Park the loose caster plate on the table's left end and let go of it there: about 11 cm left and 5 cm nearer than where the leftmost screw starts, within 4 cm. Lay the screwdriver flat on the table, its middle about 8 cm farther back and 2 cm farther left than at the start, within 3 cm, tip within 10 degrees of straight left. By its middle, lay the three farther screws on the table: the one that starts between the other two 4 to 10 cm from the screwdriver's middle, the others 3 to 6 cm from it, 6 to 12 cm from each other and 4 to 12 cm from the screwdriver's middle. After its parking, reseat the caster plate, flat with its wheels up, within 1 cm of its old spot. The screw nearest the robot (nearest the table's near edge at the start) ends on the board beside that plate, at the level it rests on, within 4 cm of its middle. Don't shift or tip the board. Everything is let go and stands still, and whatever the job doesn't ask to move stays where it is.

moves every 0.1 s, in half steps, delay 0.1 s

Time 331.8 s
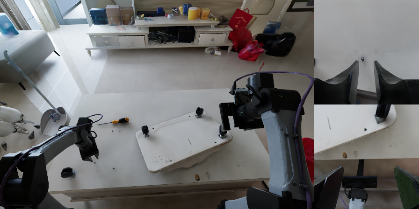C547 R576632335499590544600499504087 L413698331492599512589501546026

L498490498
L498494498
hold
hold
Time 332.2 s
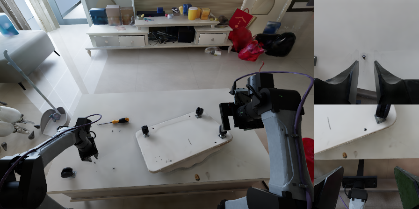C547 R576632335499590544600499504087 L413697331492599514588501547026

hold
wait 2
L500510496
L498518492
L498524492
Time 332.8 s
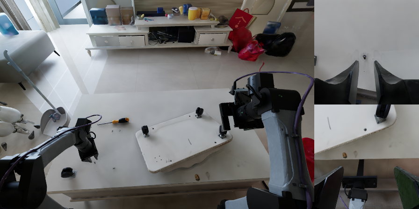C547 R576632335499590544600499504087 L413698330492599513588501547026

L496522498
L498518506
L500516508
L502516508
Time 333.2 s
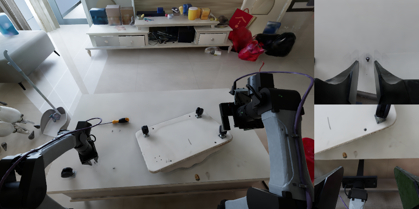C547 R576632335499590544600499504087 L413701328492599512588501547026

L502516506
L500514504
L500512502
L502512500
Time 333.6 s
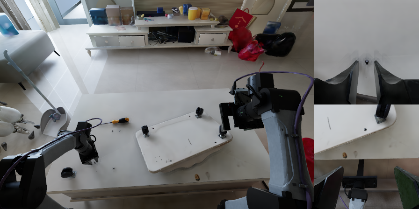C547 R576632335499590544600499504087 L412702329492599514588500547026

L502512498
L500512498
L500510498
L500510498
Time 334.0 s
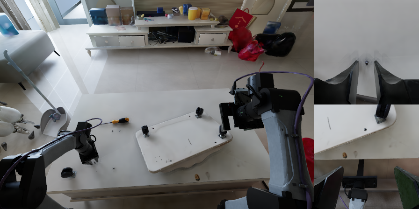C547 R576632335499590544600499504087 L412702329492599515588500547026

L500508498
L500506498
L502506498
L500506498
L500506498
L500506498
L500506498
L500506498
L500506498
L502506498
L500506498
L500506498498500500474
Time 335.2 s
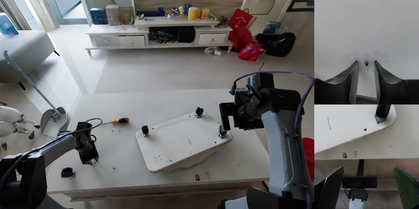C547 R576632335499590544600499504087 L412702329492599514588500547026

L500506498498500500474
L500506496498500502488
L498506494
L498506494
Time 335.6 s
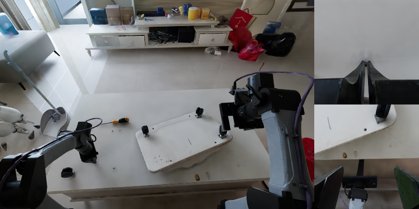C547 R576632335499590544600499504087 L413702330492598516588499548005

L498506494
L498486496
L498464498496502502497
L502444538496514502497
L507426583498526500497
L514434641502542498497
L517454657502554496497
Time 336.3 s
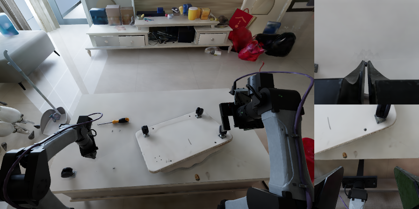C547 R576632335499590544600499504087 L412697338491599514590502543005

L523472656498560496497
L527476648496564494497
L529472622496558494497
L530470598496552492497
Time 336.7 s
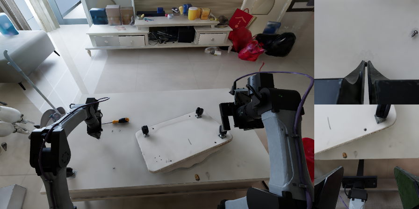C547 R576632335499590544600499504087 L412697367492598517598504519005

L529490550494538492497
L527510524495528490497
L526516498493520490497
L526508502497514490497
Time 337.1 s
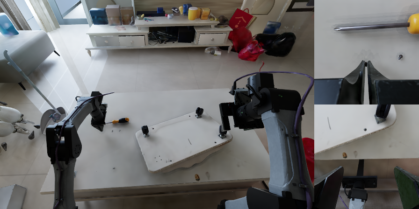C547 R576632335499590544600499504087 L412699377494599516600505503005

L526498506501510488497
L526492508505508488497
L526494508505506488497
L526498508505506488497
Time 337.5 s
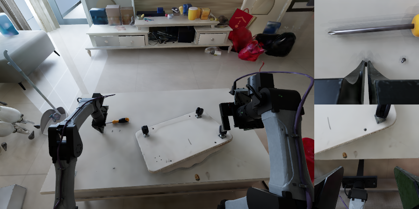C547 R576632335499590544600499504087 L412702376495599514600505500005

L526494508505506488497
L525494510505506488497
L525494510505506488497
L525494510505506488497
L525494510505506488497
L525494510505506488497
L524494507505504488497
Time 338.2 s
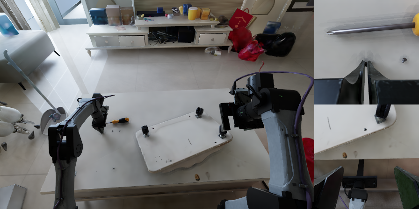C547 R576632335499590544600499504087 L412702376495599513600505499005

L524494507505504490497
L522494507504502492497
L516494505504500494497
L508494502
